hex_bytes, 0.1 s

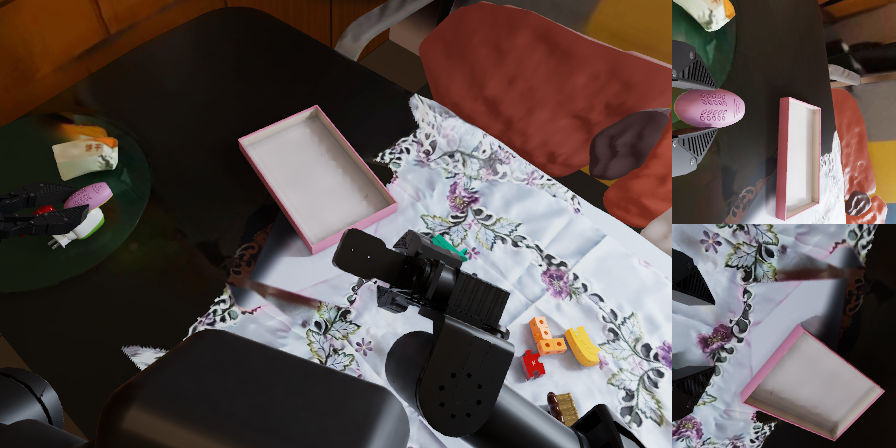R 87 734 402, -16 84 52, 39 -43 82, 59. L -418 735 523, 63 52 58, 65 6 -76, 36. Camera 876, 0 83 55, 100 0 0

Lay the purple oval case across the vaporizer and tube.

80080080080080080073278E7747E18497FD785FFF
